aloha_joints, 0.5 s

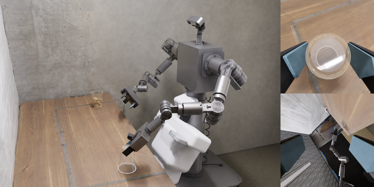R joints 131 -74 16 79 47 10 -53, 490 -50 173, 51 86 2, -55 34 -76, 82. L joints -136 -55 137 -67 -63 46 15, 649 449 122, 59 -34 -74, -50 -87 0, 66. Camera 1027 1679 890, -32 -88 -34, -94 34 0
[-2.369, -0.968, 2.385, -1.169, -1.091, 0.801, 0.255, 0.80, 2.278, -1.283, 0.276, 1.387, 0.828, 0.178, -0.927, 0.99]

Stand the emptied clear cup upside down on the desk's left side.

[-2.358, -0.975, 2.382, -1.159, -1.091, 0.783, 0.265, 0.81, 2.278, -1.283, 0.276, 1.387, 0.828, 0.178, -0.927, 1.00]
